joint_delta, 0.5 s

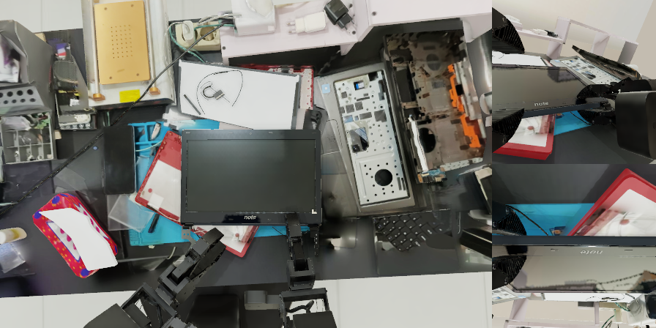R joints 40 -27 35 -91 62 29 -29, 155 -212 37, 85 5 -52, 52 2 86, 24. L joints 25 30 -57 -92 -70 11 27, 125 -44 103, 66 -68 -32, -45 -2 -89, 68. Camera 230 -105 1070, 6 0 -100, -3 -100 0

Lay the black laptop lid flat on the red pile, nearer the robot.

R522490500480496502500509 L509518505476500506491503
